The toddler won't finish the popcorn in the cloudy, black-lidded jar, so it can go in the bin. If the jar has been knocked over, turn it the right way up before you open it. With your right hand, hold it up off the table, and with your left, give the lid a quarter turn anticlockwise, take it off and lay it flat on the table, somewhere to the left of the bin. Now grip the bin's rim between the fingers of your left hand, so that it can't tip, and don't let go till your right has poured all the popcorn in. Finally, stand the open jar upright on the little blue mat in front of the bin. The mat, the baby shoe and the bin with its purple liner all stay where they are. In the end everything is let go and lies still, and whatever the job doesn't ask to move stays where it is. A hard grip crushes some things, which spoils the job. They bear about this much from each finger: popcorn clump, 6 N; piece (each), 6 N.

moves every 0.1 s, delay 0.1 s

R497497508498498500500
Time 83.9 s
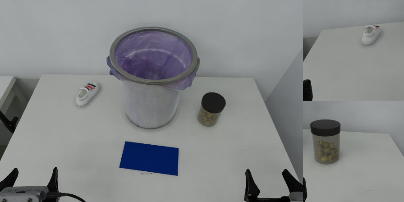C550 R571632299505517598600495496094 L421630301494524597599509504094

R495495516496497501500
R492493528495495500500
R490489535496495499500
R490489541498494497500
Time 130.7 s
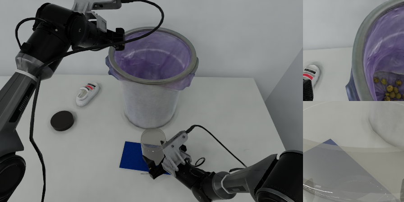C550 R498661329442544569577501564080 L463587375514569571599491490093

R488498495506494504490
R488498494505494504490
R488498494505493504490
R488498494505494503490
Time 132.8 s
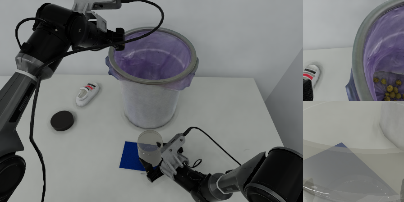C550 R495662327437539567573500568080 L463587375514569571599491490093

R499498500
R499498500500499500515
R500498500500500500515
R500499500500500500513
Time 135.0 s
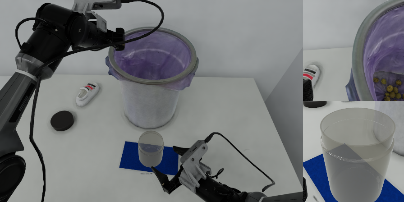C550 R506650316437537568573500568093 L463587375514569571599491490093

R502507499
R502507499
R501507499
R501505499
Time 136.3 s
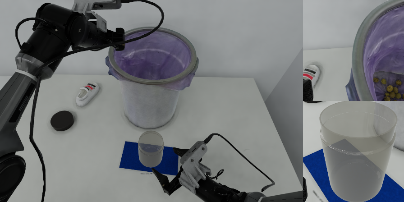C550 R506651315437539567573500568093 L463587375514569571599491490093

hold
hold
hold
hold
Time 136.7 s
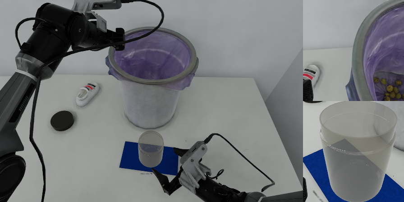C550 R506651315437539567573500568093 L463587375514569571599491490093

hold
hold
hold
hold
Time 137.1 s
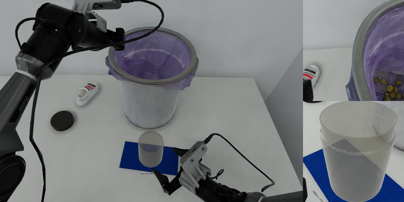C550 R506651315437539567573500568093 L463587375514569571599491490093

done
